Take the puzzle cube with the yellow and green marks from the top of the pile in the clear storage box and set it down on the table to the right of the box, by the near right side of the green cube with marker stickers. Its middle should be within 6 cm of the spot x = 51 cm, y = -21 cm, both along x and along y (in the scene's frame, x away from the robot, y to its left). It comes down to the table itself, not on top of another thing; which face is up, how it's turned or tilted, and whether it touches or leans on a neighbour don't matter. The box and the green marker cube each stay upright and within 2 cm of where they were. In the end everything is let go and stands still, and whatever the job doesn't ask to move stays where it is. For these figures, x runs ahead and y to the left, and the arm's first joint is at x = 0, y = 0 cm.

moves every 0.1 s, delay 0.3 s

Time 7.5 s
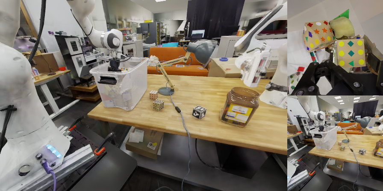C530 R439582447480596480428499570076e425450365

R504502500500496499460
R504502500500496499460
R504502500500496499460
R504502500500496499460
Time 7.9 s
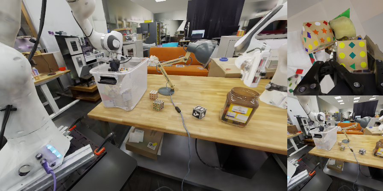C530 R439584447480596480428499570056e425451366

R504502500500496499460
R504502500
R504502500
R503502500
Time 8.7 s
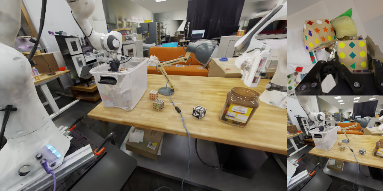C530 R439584447481596480425500567056e425451365

R509460493
R508453493
R506450491
R503460492
R500473493
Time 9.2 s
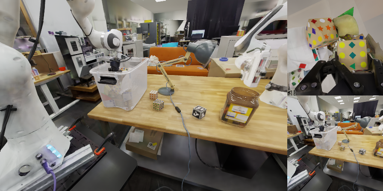C530 R441579447483597480425500566056e424449363

R498483493
R497489494498501502490
R497491494498501502490
R497491494498501502490
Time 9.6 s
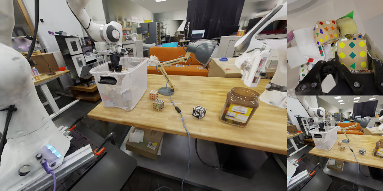C530 R443571446483597481425500566056e423446360

R497491495
R498491498
R498493500
R497496501
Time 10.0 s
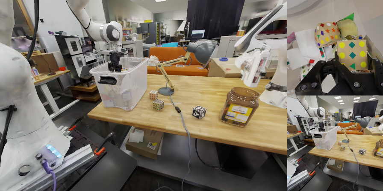C530 R443571445483596479425501566056e423446359

R497499501
R498502501
R499502501
R499503501
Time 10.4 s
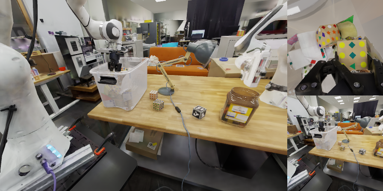C530 R442568445482596479426500567056e422445359

R499503500
R499503500
R500502500
R500502500
R500502500
R500502501
R500502501
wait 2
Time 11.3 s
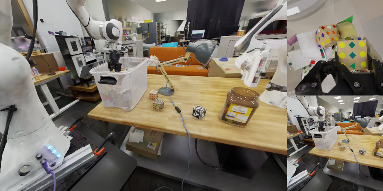C530 R442569445481596479426500567056e422445359

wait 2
R503486501
R506472500
R511451496
R515433491499500501490
R522423484
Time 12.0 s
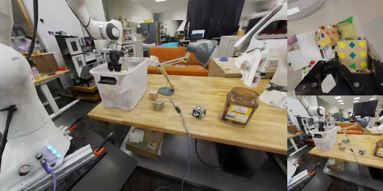C530 R442568445481596480426500567056e422445358

R528422479498500502490
R535430472
R541439467498501502490
R541456466498501502490
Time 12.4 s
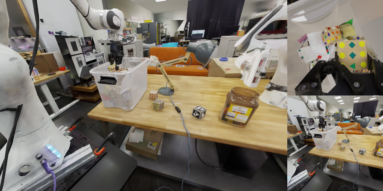C530 R448550443481596479426500567056e422442353

R540468466498500502490
R537477467497500502490
R525485477
R526489476
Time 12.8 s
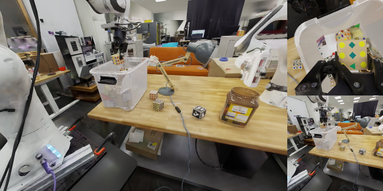C530 R461534434478595478426499567056e421439347

R529491474
R535491469498499500490
R529491474
R530492472
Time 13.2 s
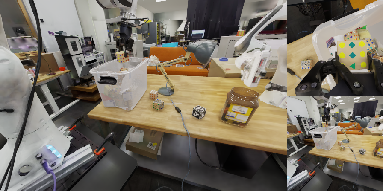C530 R468532428476594477426498567056e423438345

R532493470497500499490
R536493466496500499490
R528493473497500499490
R530494473497499499490
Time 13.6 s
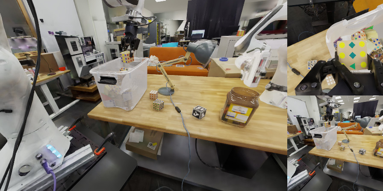C530 R477531421475594477426497567056e425438343

R532495472497499499490
R537496468496499499490
R530497475497499499490
R533500474497500500490
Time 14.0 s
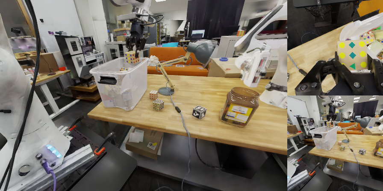C530 R486531413474594476426497567056e427438342

R534503474496499500490
R539505470496499500490
R532504477496499500490
R532509477496500500490
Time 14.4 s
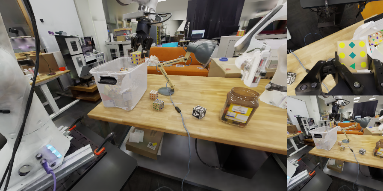C530 R494531405474593475426497567056e429439341

R532514477496500500490
R535518474496499500490
R529514480497499500490
R528521482497499499490
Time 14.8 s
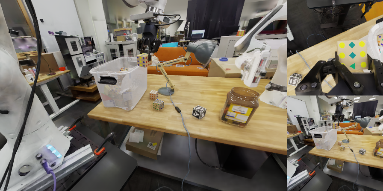C530 R502534398473593474426497568056e432440342

R528527485497499498490
R530534484497499498490
R524528487497499498490
R522532489498499498490
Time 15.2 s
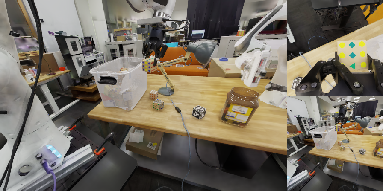C530 R508540392470591472426497568055e437443343

R519536491498499498490
R519541491498499498490
R515532492498499498490
R512536493497499498490
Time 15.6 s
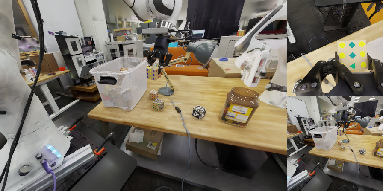C530 R513550389470591471426497568055e441446346

R509539494498499498490
R508544495498499498490
R507534495498499498490
R506537495
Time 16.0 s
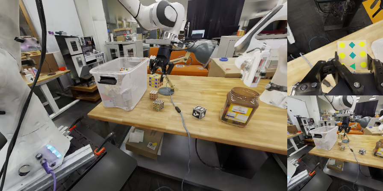C530 R515560388469590470426497568055e445450349

R506539496
R506544496499500497490
R505534496
R504537497
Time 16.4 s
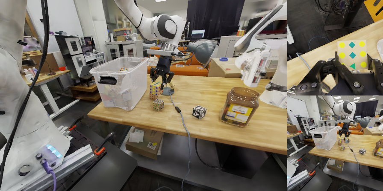C530 R516572388468590469426497567055e449454351

R504539498
R504544498
R503534498
R503537499
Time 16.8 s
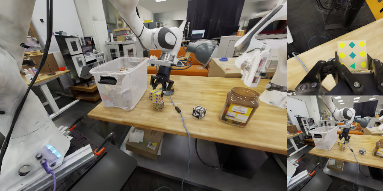C530 R516583387469590468426498567055e452458354

R503538500
R503540501
R503535501
R504531502
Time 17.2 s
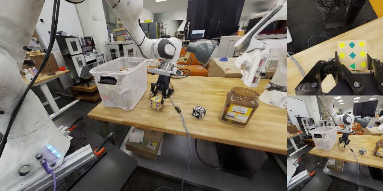C530 R516595387469589468425498567055e455463357

R505526502
R506522503
R507519504
R507516504
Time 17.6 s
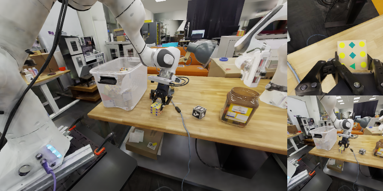C530 R515605386469589467425498566055e458467359

R507512504
R506511504
R506510504
R506510504
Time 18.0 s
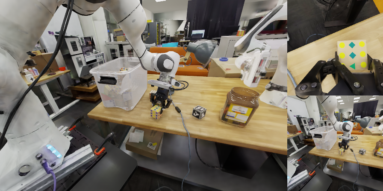C530 R515610386469589467425498566055e459470360

R506511504
R506509503
R506506503
R506505503
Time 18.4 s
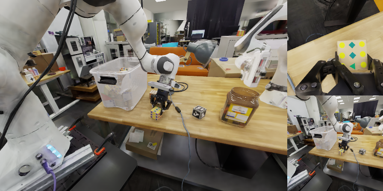C530 R515612386469589467425498566055e460472361

R506505503
R506505503
R506505503
R505505503
R504505502
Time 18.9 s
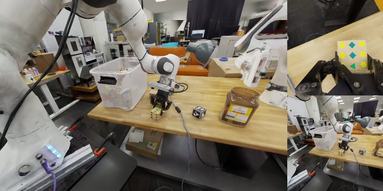C530 R516613386469590468425498566056e460472361

R502504501
R501504500
R501504500
R501504500
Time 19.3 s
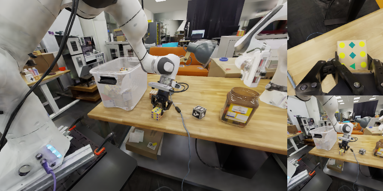C530 R517613387470590468426499568056e460473361

R501504500500499500532
R501504500500499500532
R501504500500499500532
R500502499500499500524
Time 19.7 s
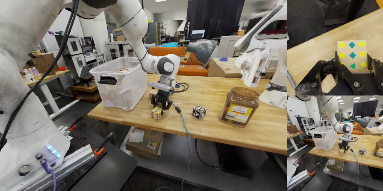C530 R517613387470590468426499568056e461473361

R500497499500499500515
R500494499500499500506
R500493499
R499493499
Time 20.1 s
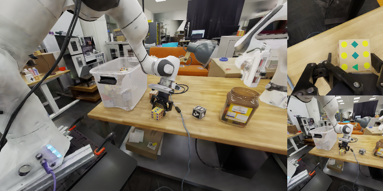C530 R517616387470590468426500568088e461474361

R498494498
R498494498
R497495497
R497496497
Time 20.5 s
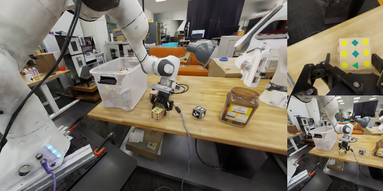C530 R518615388471590469426500568088e461474361

R496497496
R496488496
R496479497
R497463498
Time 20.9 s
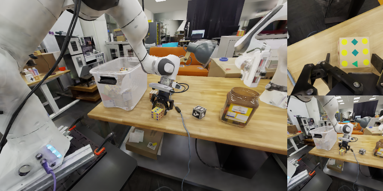C530 R518614388471590469426500567088e461473361

R498449499
R498440498
R498437498
R497446497
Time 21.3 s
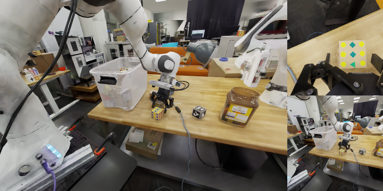C530 R517607387470590468426499567087e459469359

R497457496
R497476496
R498491496
R499501497
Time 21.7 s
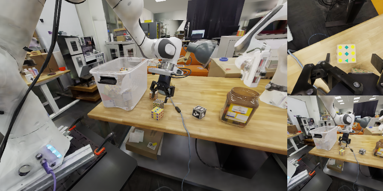C530 R517589388471590469426499567087e454461356

R500504497
R501504499
R502503501
R503502502
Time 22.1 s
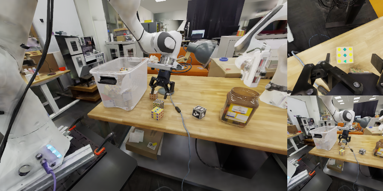C530 R516586387470590468426499567087e452458354

R502502503
R502502503
R502502503
R503502502
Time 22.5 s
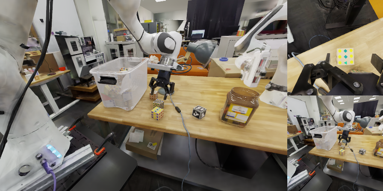C530 R516586386470590468426499567087e452458354

R503502502
R503502502
R503501502
R502500502
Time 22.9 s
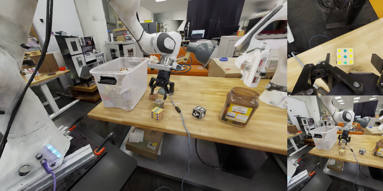C530 R516586386470590468425500567087e452458355

R502500502
hold
hold
hold
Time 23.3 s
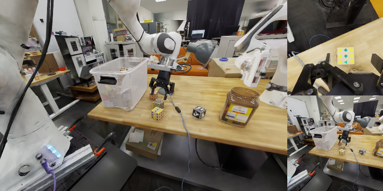C530 R517586387471590468425500567087e452458355

hold
hold
hold
hold
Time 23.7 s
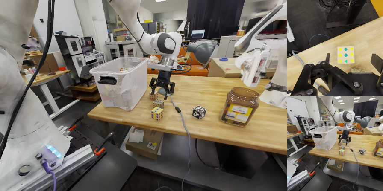C530 R517586387471590468425500567087e452459355

hold
hold
hold
hold
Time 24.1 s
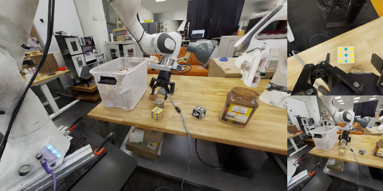C530 R517587387471590468425500567087e452459355

hold
hold
hold
hold
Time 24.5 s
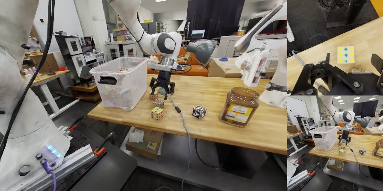C530 R517587387471590468425500567087e452459355

done
